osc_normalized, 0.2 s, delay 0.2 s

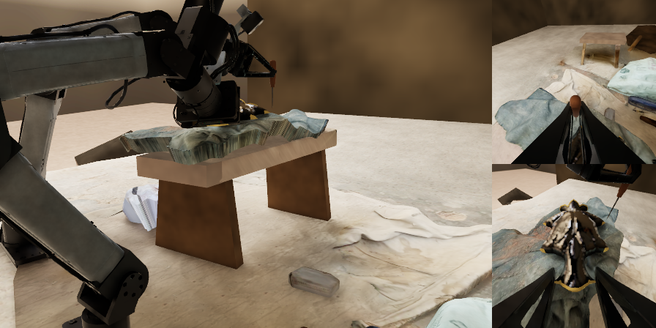R 285 -127 305, 72 51 -47, 62 -78 10, 57. L 435 -104 389, 64 -67 -37, -74 -67 -5, 13. Camera -189 -745 415, 64 73 -24, 75 -66 0

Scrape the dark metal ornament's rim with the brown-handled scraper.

[0.000, 0.000, 0.000, 0.000, 0.000, 0.000, 0.67, 0.000, 0.000, 0.000, 0.000, 0.000, 0.000, 1.00]
